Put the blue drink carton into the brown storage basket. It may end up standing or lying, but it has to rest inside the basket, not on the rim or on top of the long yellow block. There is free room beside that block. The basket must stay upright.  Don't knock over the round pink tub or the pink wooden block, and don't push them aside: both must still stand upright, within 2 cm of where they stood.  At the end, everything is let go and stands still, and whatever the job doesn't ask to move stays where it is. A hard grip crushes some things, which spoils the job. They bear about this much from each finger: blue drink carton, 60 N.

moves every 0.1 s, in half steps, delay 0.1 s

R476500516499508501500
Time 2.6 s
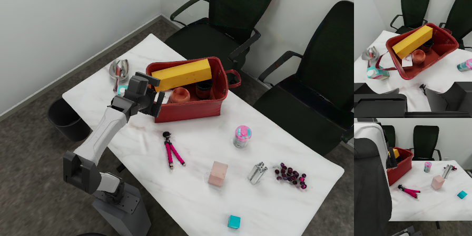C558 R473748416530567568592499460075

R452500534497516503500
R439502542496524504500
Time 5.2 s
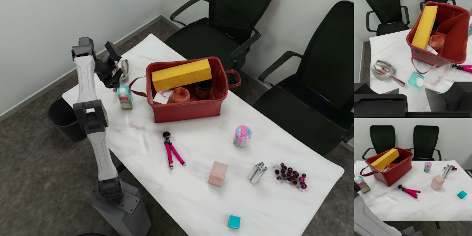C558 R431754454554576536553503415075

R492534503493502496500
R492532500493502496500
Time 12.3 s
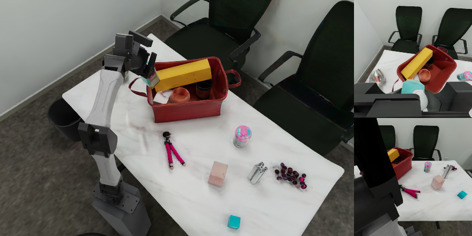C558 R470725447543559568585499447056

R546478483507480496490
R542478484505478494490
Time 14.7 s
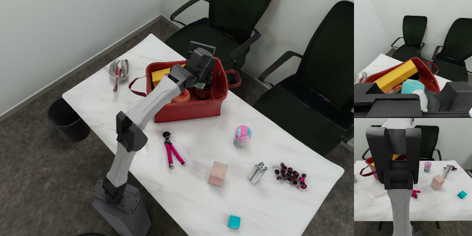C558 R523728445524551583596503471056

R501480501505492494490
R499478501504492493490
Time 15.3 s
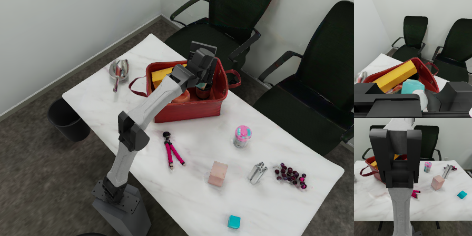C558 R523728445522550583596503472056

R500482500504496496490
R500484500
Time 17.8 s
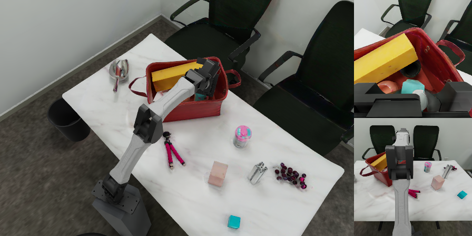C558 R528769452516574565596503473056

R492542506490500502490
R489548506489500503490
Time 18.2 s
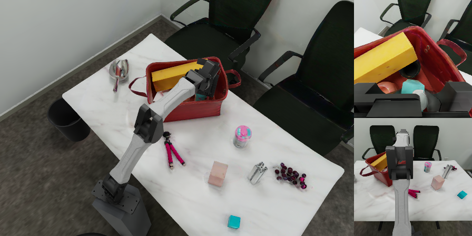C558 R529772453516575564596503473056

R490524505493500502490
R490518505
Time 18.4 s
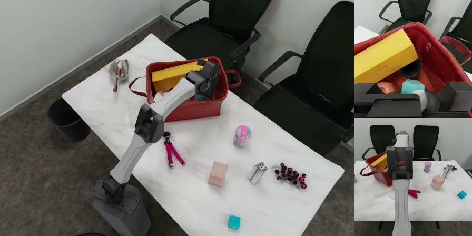C558 R529773453515576564596503473056

R490516505
R490516505
R490514505
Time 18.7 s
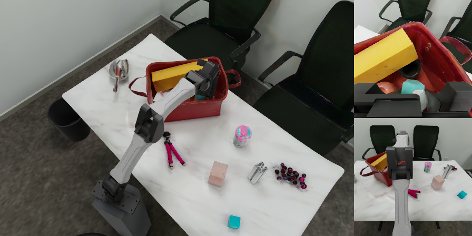C558 R528773453516576563596502473056

R493512502
R497506500
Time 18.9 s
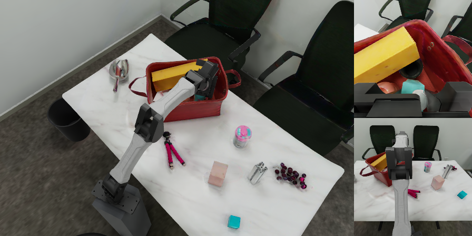C558 R527775453515577562596502474056

hold
hold
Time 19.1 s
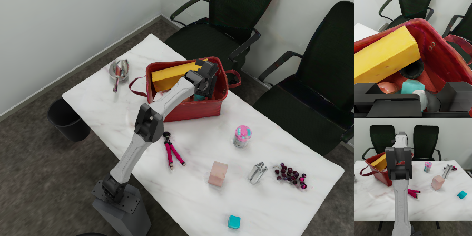C558 R527775453515577562596502474056

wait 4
R501502499500500500520
R501502499500500500520
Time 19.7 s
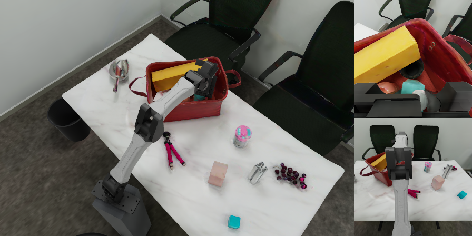C558 R527775453515577562596502474056

R500502497500500500519
hold
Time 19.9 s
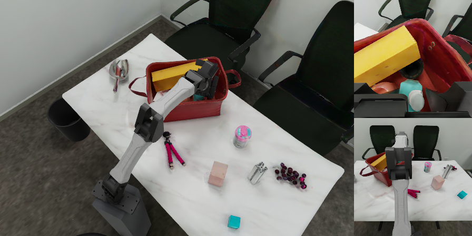C558 R527775453515577562596502474075

hold
hold
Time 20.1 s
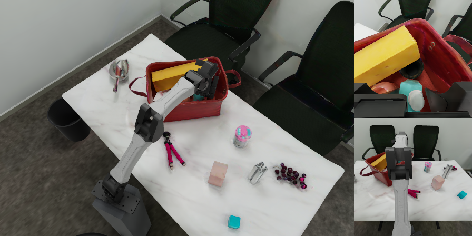C558 R527775453515577562596502474074

R500504497
R494458480507500498500
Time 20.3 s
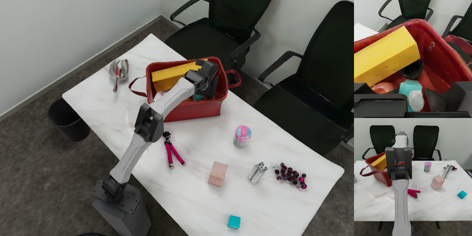C558 R527775453515577562596502474074

R490410466514500497500
R483358454522500494500
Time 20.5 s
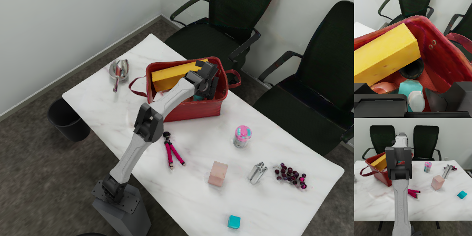C558 R526777452514578561596504474074

R492350471527498489500
R493332466529500486500
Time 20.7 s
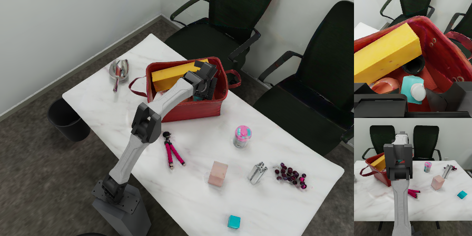C558 R525767449515575565597503474074

R490338458529500489500
R483342451528498493500
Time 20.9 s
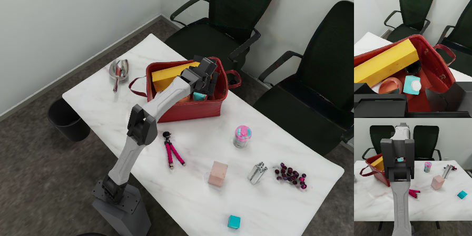C558 R525755447519569570596501474074

R483384462521498495500
R488422478514498497500
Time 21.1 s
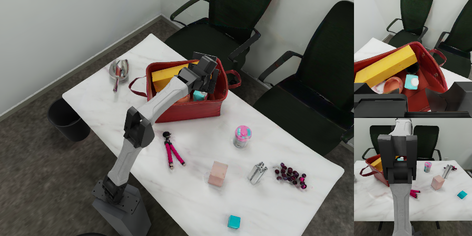C558 R525747443520566573596501473074

R488452492510498498500
R490468496508496500500
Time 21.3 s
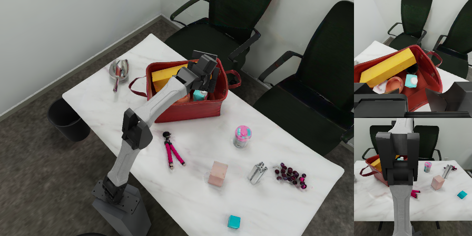C558 R524745443520564574596501473074

R491468497506498500500
R491468495506498500500
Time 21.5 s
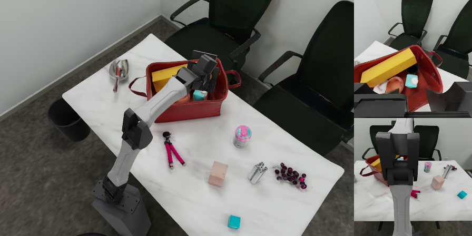C558 R524745443519564574597501474074

R496468496507500498500
R500466500507500496500
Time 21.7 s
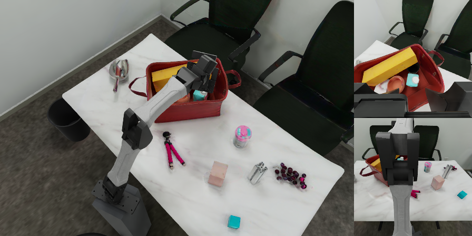C558 R523745443518565574597503475074

R501468499507500496500
R501472499507500496500
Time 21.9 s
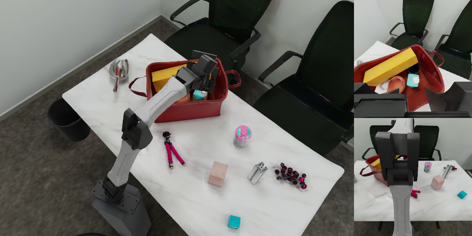C558 R523744443518564575597502475074

R500482497
R501494499
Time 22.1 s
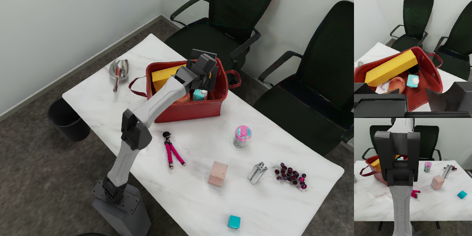C558 R523740443519562576597501475074

R501506501
R501512501
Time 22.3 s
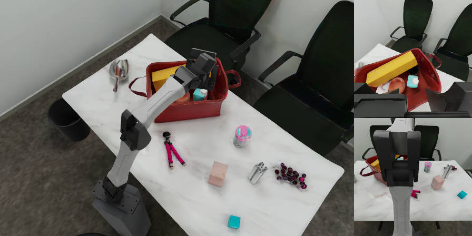C558 R523739442519561577597501475074

R501512501
R501512501
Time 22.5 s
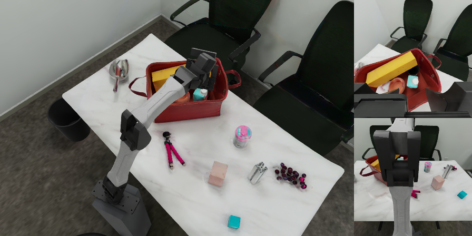C558 R523739443519561577597501475074

R500512500
R500512500
R500512500
R500512500
R500512500
R500512500
R500512500
R500510500
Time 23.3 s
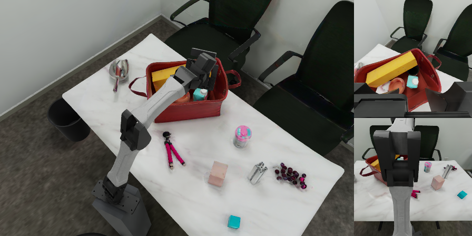C558 R523739443519561577597501475074

R500508500
R500508500
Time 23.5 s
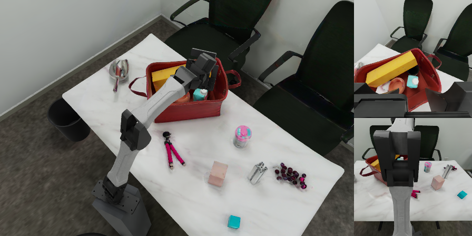C558 R523740443519561577597501475074

R501506501
R501504501
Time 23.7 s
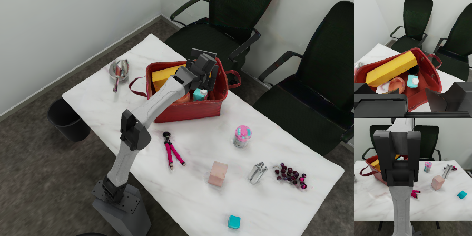C558 R523740442519562576597501475074

hold
hold
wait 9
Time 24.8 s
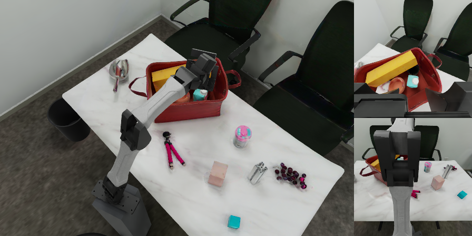C558 R523741443519562576597502475074

hold
hold
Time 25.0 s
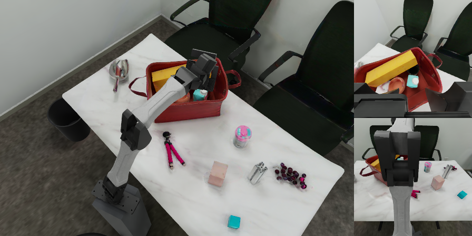C558 R523741443519562576597502475074

done
